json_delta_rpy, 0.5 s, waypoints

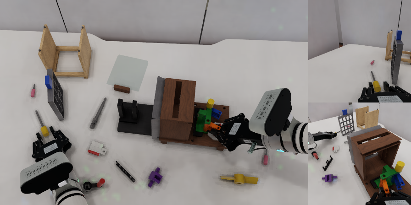R 392 -85 64, 34 62 -71, 87 -49 0, 9. L 382 329 20, 80 49 -35, 52 -85 0, 29. Camera 94 51 776, 46 2 -89, 4 -100 0

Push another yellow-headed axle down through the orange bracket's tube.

{"right": {"position": {"x": -0.1, "y": 0.0, "z": -0.2}, "rotation": {"roll": 0.0, "pitch": 0.0, "yaw": 0.1}, "grip": 0.00}, "left": {"position": {"x": 6.6, "y": 3.5, "z": -3.4}, "rotation": {"roll": 0.2, "pitch": 0.1, "yaw": -0.2}}}
